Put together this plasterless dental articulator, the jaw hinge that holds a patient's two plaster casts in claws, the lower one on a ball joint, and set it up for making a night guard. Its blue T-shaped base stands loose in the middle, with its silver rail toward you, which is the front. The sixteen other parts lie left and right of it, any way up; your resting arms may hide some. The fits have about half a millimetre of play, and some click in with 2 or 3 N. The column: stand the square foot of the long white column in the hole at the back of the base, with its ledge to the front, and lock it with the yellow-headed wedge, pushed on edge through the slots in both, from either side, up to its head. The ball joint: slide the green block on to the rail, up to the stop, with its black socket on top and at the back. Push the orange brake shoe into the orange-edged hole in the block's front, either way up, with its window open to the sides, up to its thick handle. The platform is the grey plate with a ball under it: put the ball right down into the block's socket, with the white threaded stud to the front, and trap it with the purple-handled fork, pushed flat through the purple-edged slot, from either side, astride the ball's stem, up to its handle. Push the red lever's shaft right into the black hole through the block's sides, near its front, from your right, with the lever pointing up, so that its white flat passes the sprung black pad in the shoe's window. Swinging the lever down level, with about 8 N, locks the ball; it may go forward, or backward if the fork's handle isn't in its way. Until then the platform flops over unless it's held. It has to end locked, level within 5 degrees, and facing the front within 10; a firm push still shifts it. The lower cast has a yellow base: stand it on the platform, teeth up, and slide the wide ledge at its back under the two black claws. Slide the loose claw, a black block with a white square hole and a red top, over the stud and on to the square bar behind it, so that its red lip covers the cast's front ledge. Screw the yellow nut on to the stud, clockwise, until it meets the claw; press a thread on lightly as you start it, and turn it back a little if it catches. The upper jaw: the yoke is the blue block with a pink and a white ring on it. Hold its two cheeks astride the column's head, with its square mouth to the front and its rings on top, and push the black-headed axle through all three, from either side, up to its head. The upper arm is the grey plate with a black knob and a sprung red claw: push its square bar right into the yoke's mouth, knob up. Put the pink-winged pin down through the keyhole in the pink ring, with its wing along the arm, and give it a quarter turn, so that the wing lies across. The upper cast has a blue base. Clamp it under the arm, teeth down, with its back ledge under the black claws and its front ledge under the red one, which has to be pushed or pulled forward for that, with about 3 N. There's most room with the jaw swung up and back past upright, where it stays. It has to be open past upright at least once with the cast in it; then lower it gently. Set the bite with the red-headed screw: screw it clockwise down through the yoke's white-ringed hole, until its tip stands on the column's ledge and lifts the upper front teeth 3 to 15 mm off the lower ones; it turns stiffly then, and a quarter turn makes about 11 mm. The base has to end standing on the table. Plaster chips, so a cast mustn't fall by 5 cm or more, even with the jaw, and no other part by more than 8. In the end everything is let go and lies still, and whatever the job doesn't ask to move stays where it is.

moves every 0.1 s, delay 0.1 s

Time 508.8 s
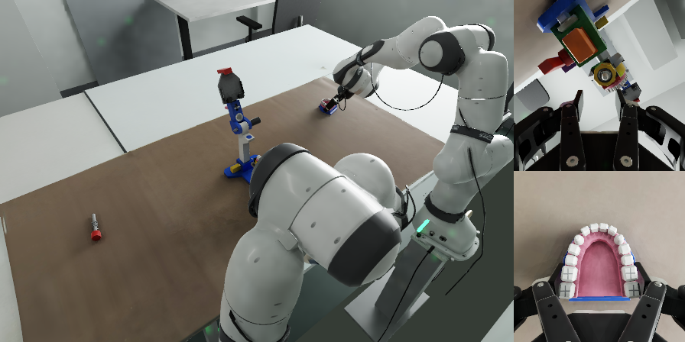C545 R590713575462587533564499576073e642591467 L533682418445501583431444455044e521582316

L506478493496497466500
L503481493496496467500
L501483493496496467500
L497485494497494467500
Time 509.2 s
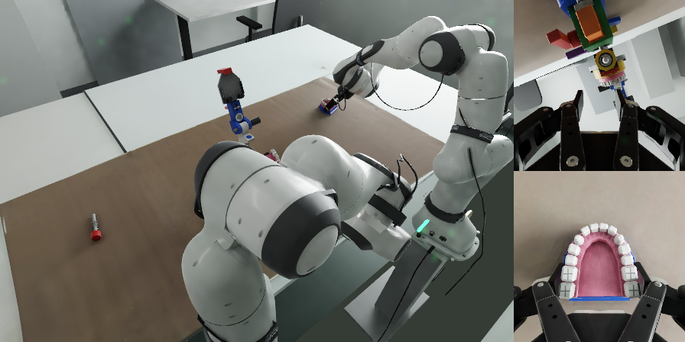C545 R590713575462587533564499576073e642591467 L536674417444518581420464453044e501578316

L494487495497494468500
R500495500 L490488496498492468500
R500490500 L488488495498492468500
R500486499 L489491496498493473500
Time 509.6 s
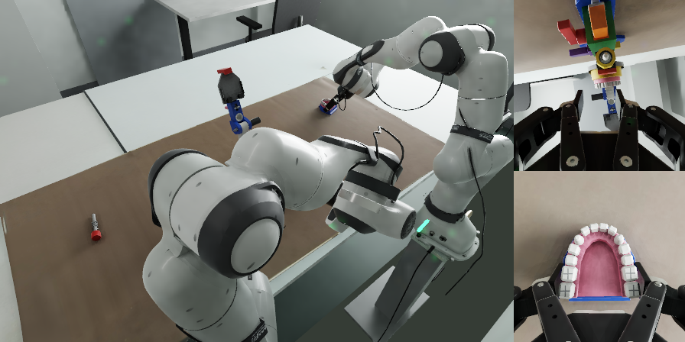C545 R590713575462587533564499576073e642591467 L535668416446538575417487447044e482579315

R499482499 L490494496498495478500
R499480498 L492497497499496483500
R499479496 L494500497500497486500
R499480495 L496501497500497488500
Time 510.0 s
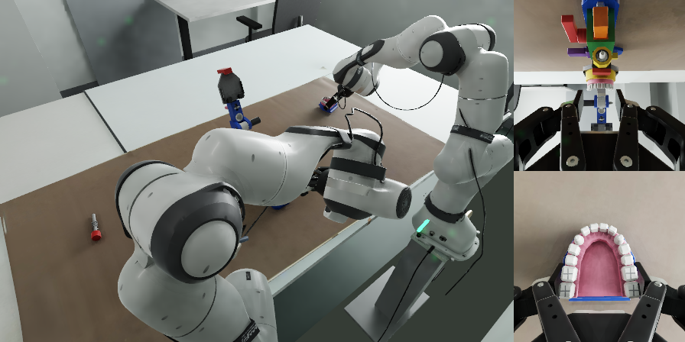C545 R590711576463587534565498576073e642591466 L532665415449549571419500442044e471581314

R500481494 L496502497500497488500
R500483494 L496501497500497488500
R500485494 L496500499501498490500
R500489493 L496500499501499491500
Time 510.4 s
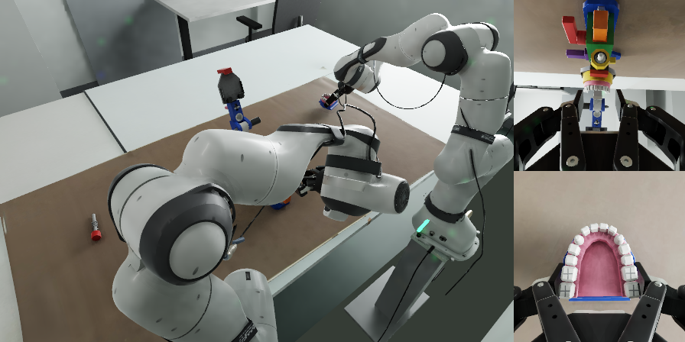C545 R590707577463586534565498576073e643590464 L531665414450552569421504439044e468582314

R500491493 L497500500501500492500
R501493493 L498501499501500493500
R501493493 L499502499501500494500
R501493493 L499503499501500494500
